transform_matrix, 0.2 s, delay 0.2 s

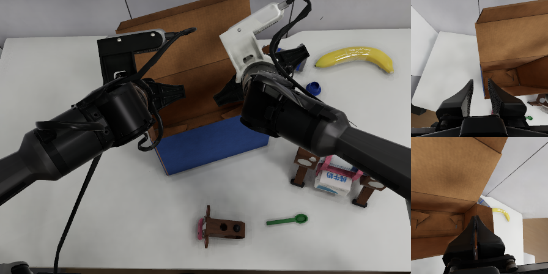R 382 -76 253, 71 -2 -71, 34 -87 36, 0. L 306 133 288, 54 16 -82, 22 -97 -5, 31. Camera -11 -21 851, 40 5 -92, 1 -100 -5
right matrix: 0.623 0.336 0.706 0.382 0.490 -0.872 -0.017 -0.076 0.610 0.356 -0.708 0.253; gripper: 0.000
left matrix: 0.811 0.219 0.543 0.306 0.155 -0.975 0.162 0.133 0.564 -0.047 -0.824 0.288; gripper: 0.031

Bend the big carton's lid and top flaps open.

left matrix: 0.797 0.293 0.529 0.307 0.213 -0.954 0.209 0.129 0.566 -0.054 -0.823 0.268; gripper: 0.030
